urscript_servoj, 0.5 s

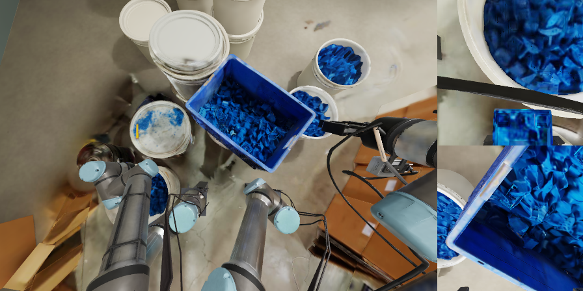R joints 45 -126 110 -95 -70 -40, 379 -289 927, 47 1 -88, 1 100 2, 87. L joints 126 -93 140 -135 -89 40, 193 542 547, -4 0 -100, 7 100 0, 48. Camera 248 74 1308, 13 1 -99, 2 -100 -1
servoj([0.7901, -2.1933, 1.9197, -1.6530, -1.2223, -0.7016]) # right
rq_move(2) # right
servoj([2.2060, -1.6160, 2.4352, -2.3595, -1.5496, 0.7025]) # left
rq_move(116) # left

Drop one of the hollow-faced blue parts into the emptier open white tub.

servoj([2.7161, -1.2585, 2.4019, -2.7084, -1.5601, 1.2130]) # left
rq_move(154) # left
